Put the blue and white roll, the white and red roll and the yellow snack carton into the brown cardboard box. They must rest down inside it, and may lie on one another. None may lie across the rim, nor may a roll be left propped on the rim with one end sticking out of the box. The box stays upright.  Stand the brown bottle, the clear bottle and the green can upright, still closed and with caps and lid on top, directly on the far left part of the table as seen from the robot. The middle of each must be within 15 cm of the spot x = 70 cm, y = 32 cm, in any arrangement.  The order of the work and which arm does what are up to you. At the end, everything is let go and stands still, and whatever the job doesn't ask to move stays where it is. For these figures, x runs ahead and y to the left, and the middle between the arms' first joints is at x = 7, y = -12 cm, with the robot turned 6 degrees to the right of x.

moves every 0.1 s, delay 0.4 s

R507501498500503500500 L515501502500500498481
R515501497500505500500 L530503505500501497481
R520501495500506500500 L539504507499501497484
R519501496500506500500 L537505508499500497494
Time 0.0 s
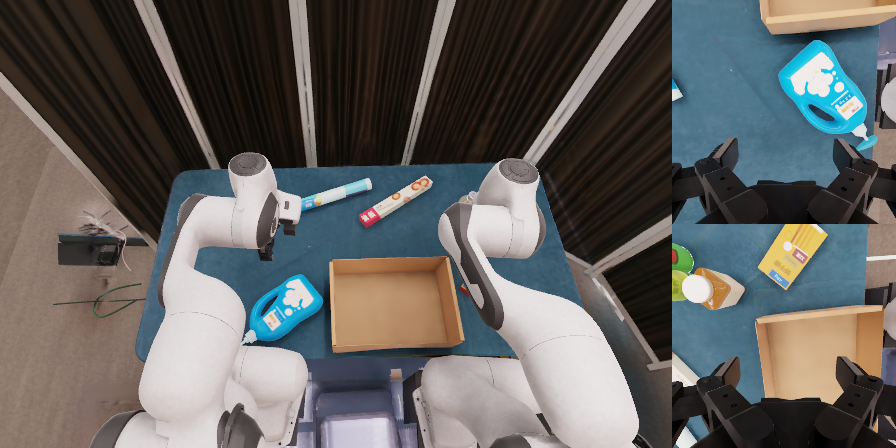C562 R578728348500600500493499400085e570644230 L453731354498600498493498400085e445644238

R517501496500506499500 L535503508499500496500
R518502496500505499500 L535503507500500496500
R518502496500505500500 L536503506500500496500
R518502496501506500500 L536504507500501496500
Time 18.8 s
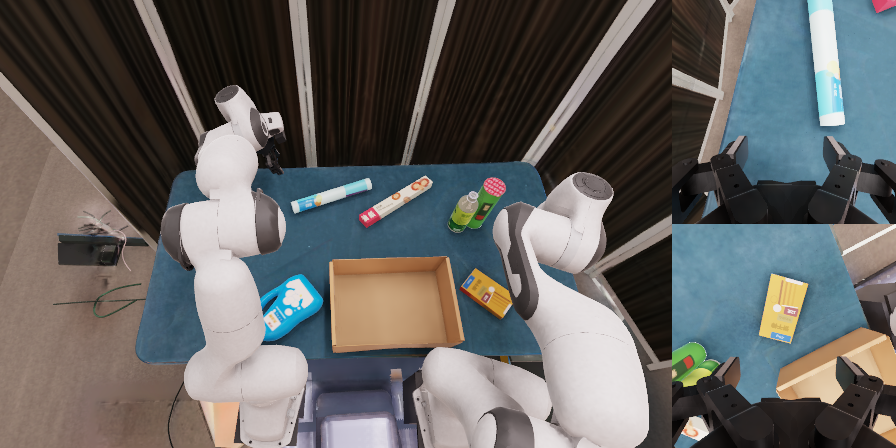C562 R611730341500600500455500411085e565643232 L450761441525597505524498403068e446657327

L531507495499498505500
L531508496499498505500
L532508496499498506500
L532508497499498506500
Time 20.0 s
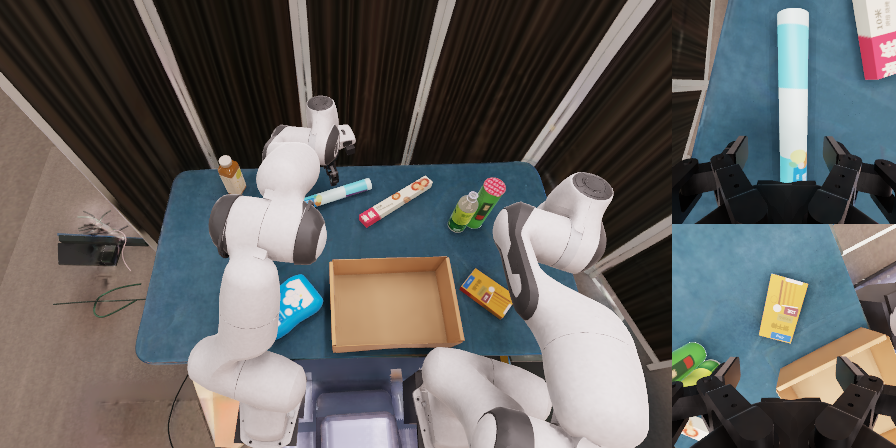C562 R611730341500600500455500411085e565643232 L493772436504600500533499405068e465662329

L509510500
L506506500500499501500
L501503500
L500504501
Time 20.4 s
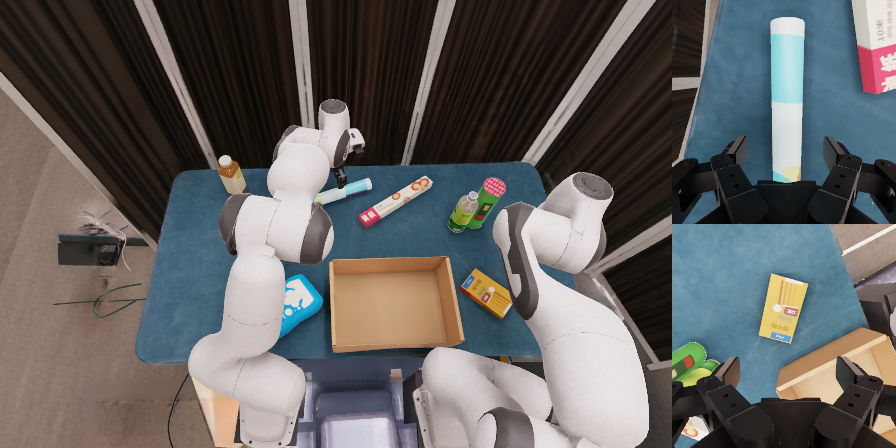C562 R611730341500600500455500411085e565643232 L497777436501600499533499406068e468664330

L500506500
L499507501
L500507501
L500505500
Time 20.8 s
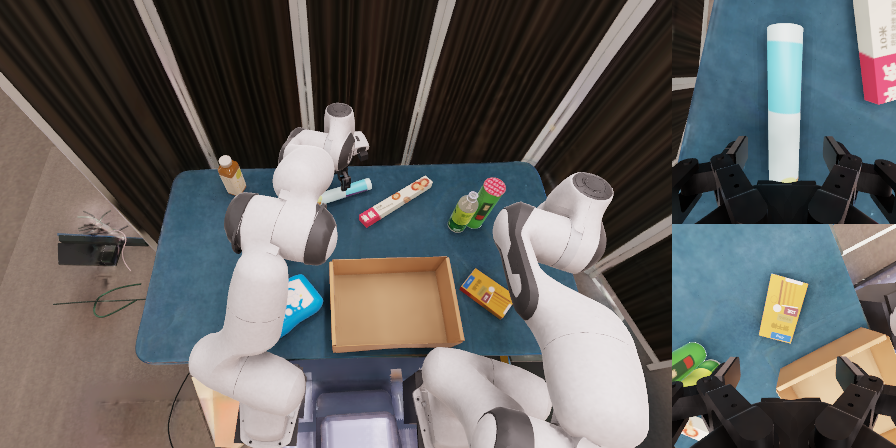C562 R611730341500600500455500411085e565643232 L499779435501600499534499406068e469666331

L500502500
hold
hold
hold
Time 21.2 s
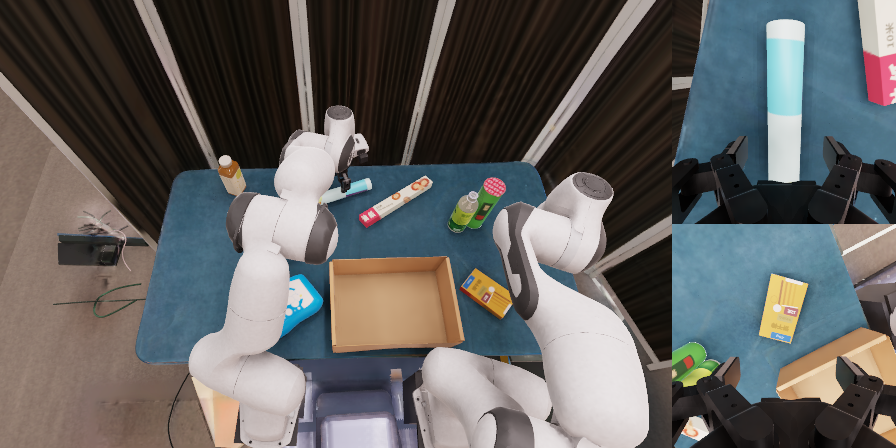C562 R611730341500600500455500411085e565643232 L499782436500600499534499406068e470667332

L494513498
L489527496
L484537496
L488529498
L493517498
L496511498
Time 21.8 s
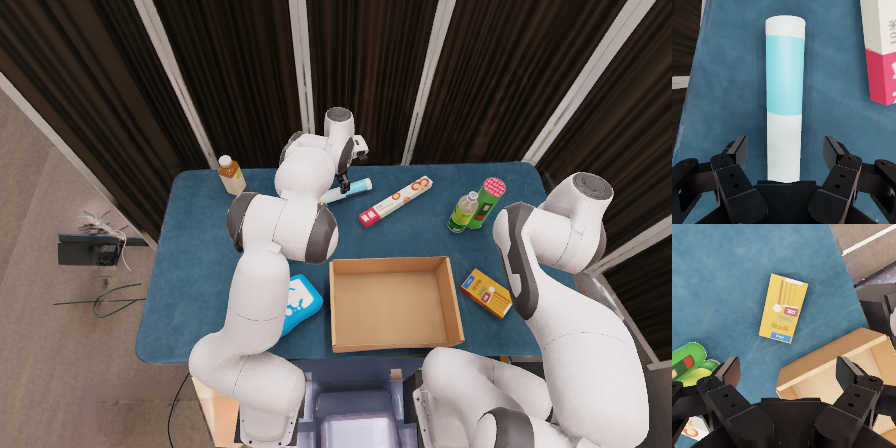C562 R611730341500600500455500411085e565643232 L498784435500600499534499406068e469668333

L495513498
L496511499
L498507499
L500501499501501500460
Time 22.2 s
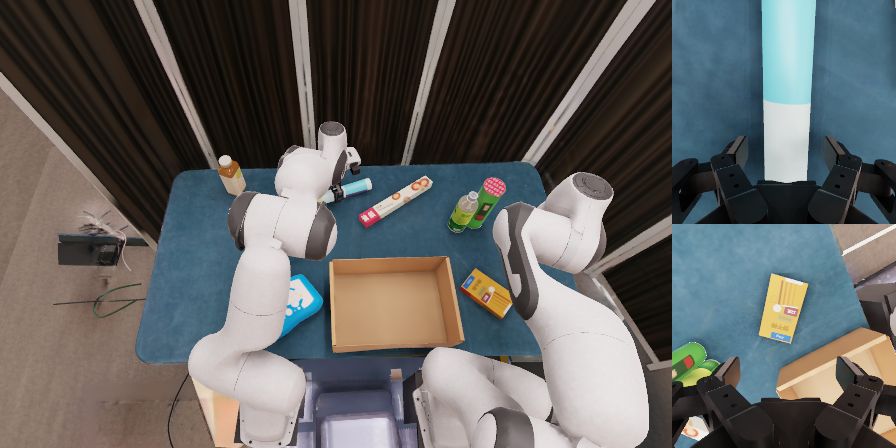C562 R611730341500600500455500411085e565643232 L493795434500600499534499406068e469671336

L500500500500501500460
L499500499500500500460
L499499499500500500460
L499500500500500500460
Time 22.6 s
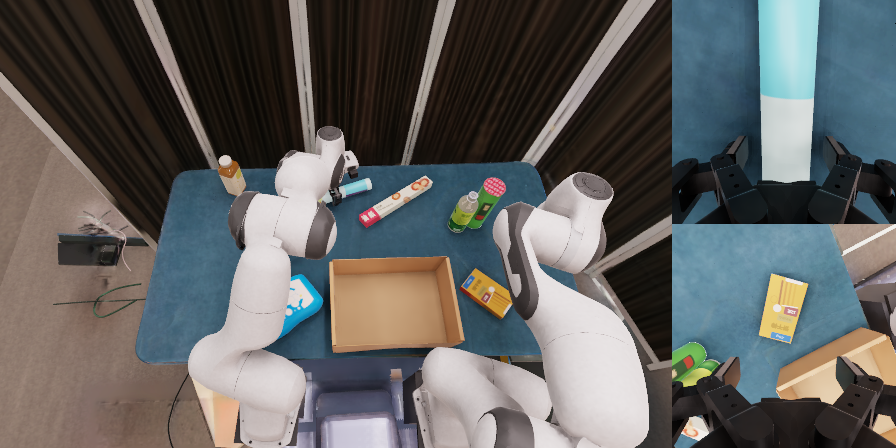C562 R611730341500600500455500411085e565643232 L492799433500600499534500406066e469672336

L500500500500500500462
L500500500500500500463
L500500500500500500463
L500500500500500500464
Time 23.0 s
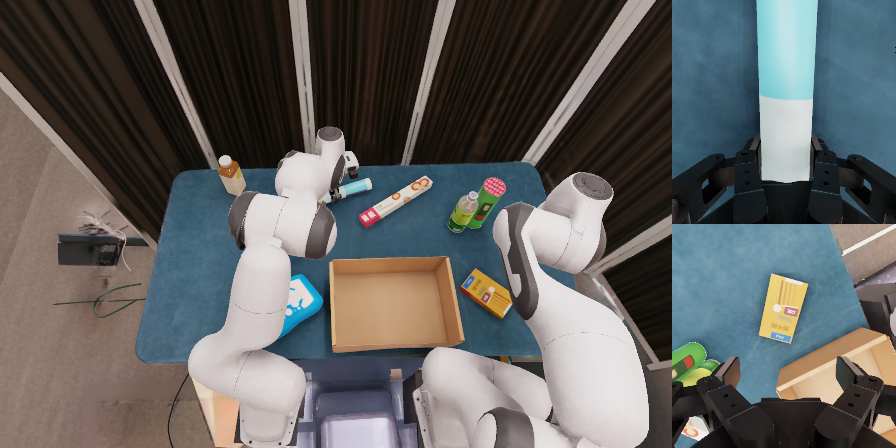C562 R611730341500600500455500411085e565643232 L492799433500600500534500406037e469672336

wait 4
L500475500
L500451500
L499457498
L499484497
L500512499
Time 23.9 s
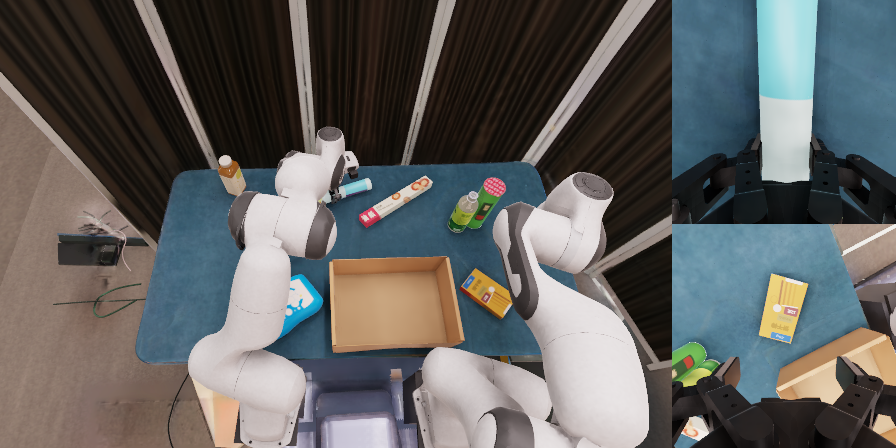C562 R611730341500600500455500411085e565643232 L492798433500600500534500406036e469671336

L501508502
L501494502
L501494500
L500501499
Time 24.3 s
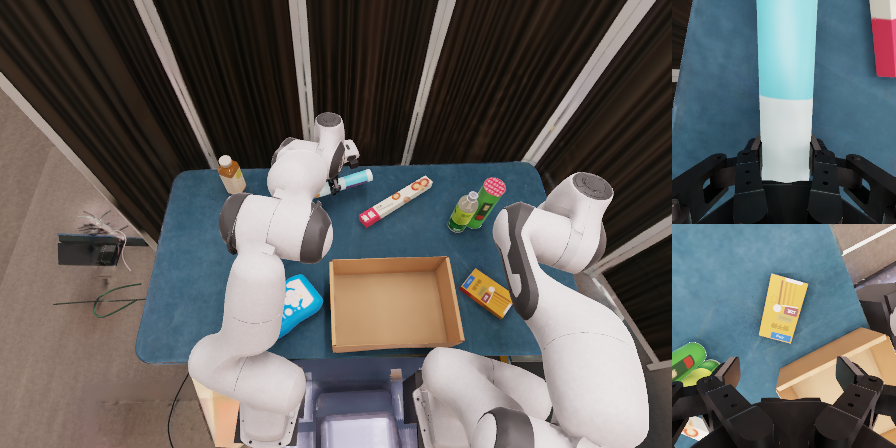C562 R611730341500600500455500411085e565643232 L491786433500600499534499406036e467665331

L500504500
hold
hold
hold
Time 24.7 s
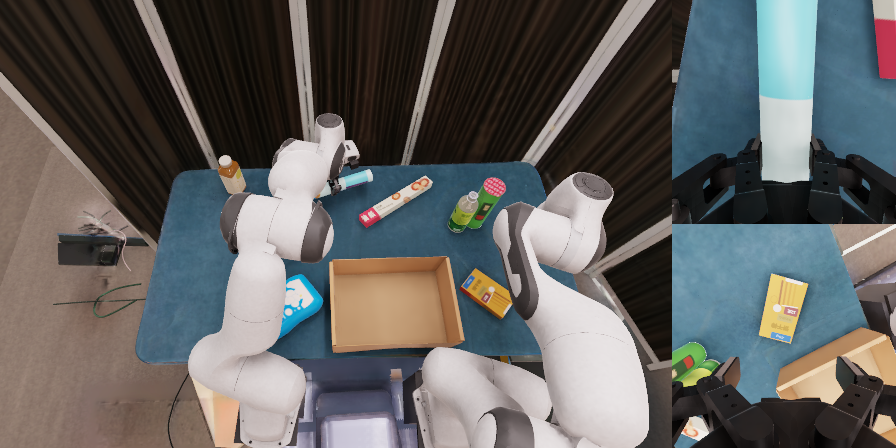C562 R611730341500600500455500411085e565643232 L491786433500600499534499406036e467666332

hold
hold
hold
L506495487500501500490
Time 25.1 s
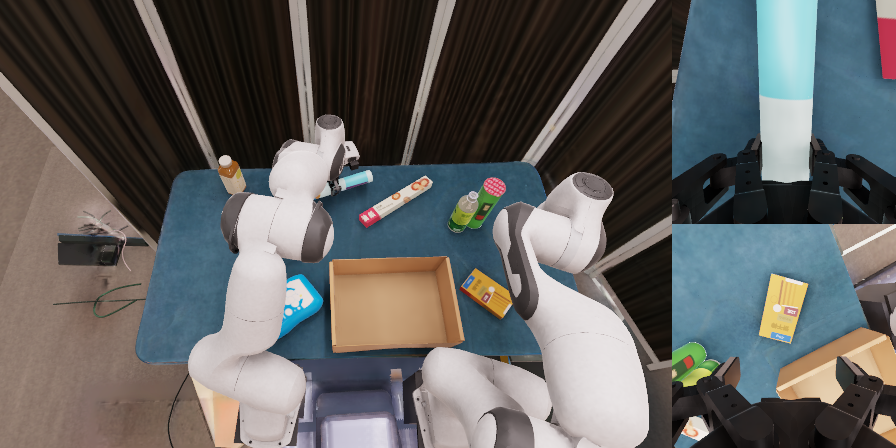C562 R611730341500600500455500411085e565643232 L492787433500600500534500406036e467665331

L512491474500502500490
L515488465500503500490
L513489467501503500490
L510491470501503500490
L512490470501503500490
L513489469500503500490
L513489469500503500490
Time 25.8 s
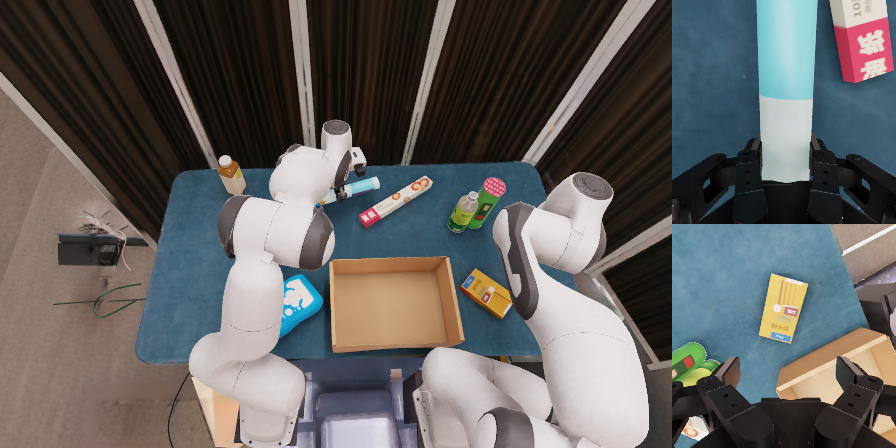C562 R611730341500600500455500411085e565643232 L497782421500600499530499405036e468658324

L512490470501503500490
L512490470501503500490
L513490469501503500490
L512490469500503501490
